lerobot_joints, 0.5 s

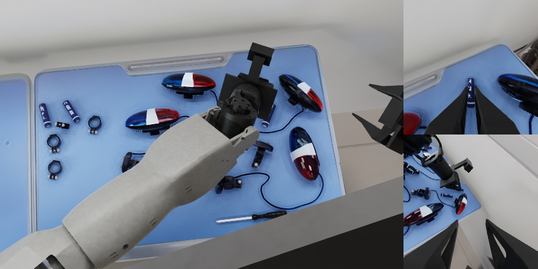R joints 45 -28 -22 126 3 -7 33, 367 -343 134, 79 39 -47, 59 -69 42, 55. L joints 32 17 -74 -91 60 33 -36, 513 -195 15, 57 -44 -70, -61 -79 0, 13. Camera 150 37 964, 29 -9 -95, -31 -95 0
{"right_j1.pos": 45.3, "right_j2.pos": -28.5, "right_j3.pos": -21.6, "right_j4.pos": 126.5, "right_j5.pos": 2.8, "right_j6.pos": -7.1, "right_j7.pos": 33.1, "right_grip.pos": 61, "left_j1.pos": 32.4, "left_j2.pos": 17.0, "left_j3.pos": -74.1, "left_j4.pos": -90.5, "left_j5.pos": 60.2, "left_j6.pos": 32.7, "left_j7.pos": -36.4, "left_grip.pos": 15}

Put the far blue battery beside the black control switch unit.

{"right_j1.pos": 45.3, "right_j2.pos": -28.5, "right_j3.pos": -21.6, "right_j4.pos": 126.5, "right_j5.pos": 2.8, "right_j6.pos": -7.1, "right_j7.pos": 33.1, "right_grip.pos": 62, "left_j1.pos": 32.7, "left_j2.pos": 17.3, "left_j3.pos": -71.6, "left_j4.pos": -96.0, "left_j5.pos": 63.1, "left_j6.pos": 37.4, "left_j7.pos": -40.6, "left_grip.pos": 0}
